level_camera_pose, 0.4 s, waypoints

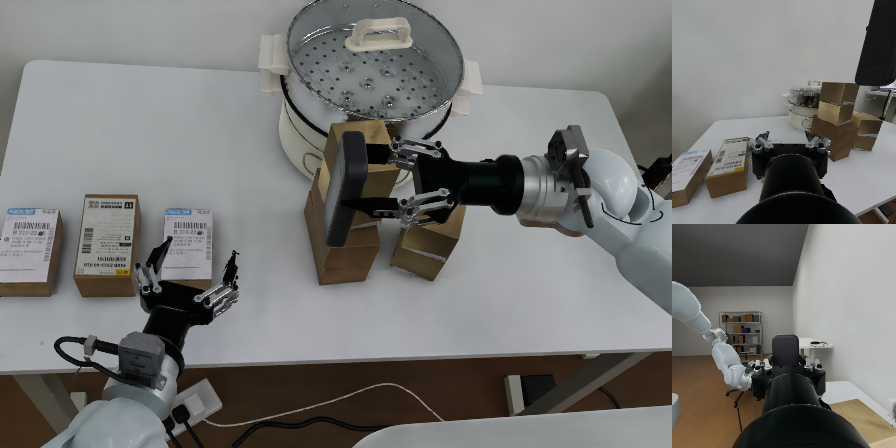R 100 548 416, -100 0 -7, -7 0 100, 62. L -60 767 442, 19 22 96, 98 -4 -19, 83. Camera 915, 13 83 54, 99 -16 0
R525637354400500493493500600062 L485692361519522596598496481083

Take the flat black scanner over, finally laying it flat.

R523640355401499489489500599022 L489681366547516587588495453083
